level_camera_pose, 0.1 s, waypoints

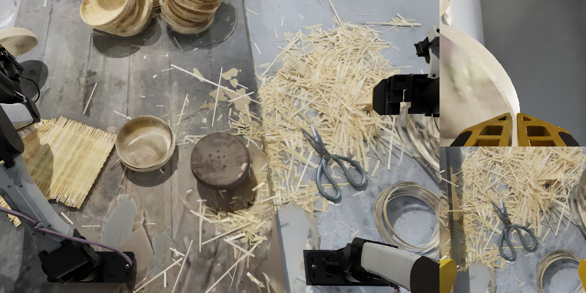R 337 480 301, -1 87 49, 100 1 0, 94. L -631 634 589, -43 -17 89, 9 -99 -14, 1. Camera 801, -2 92 40, 100 2 0
R584620325499587549600501500094 L342658397457483589509401486001

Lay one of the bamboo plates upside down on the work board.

L342664396456485588508401487000
